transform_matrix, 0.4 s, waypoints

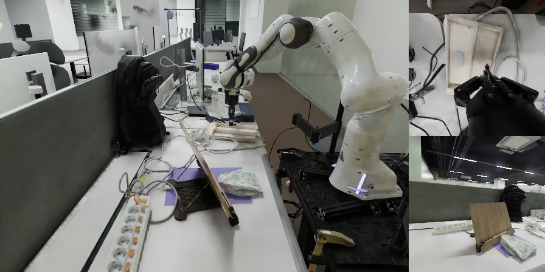R 400 -567 93, -1 3 -100, 6 100 3, 8. Camera 488 801 604, 4 -92 -40, -100 -5 0
matrix: -0.998 0.056 -0.015 0.400 0.055 0.998 0.029 -0.567 0.016 0.028 -0.999 0.093; gripper: 0.008

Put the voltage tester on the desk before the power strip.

matrix: -0.998 0.058 -0.008 0.400 0.057 0.998 0.019 -0.568 0.009 0.019 -1.000 0.099; gripper: 0.000
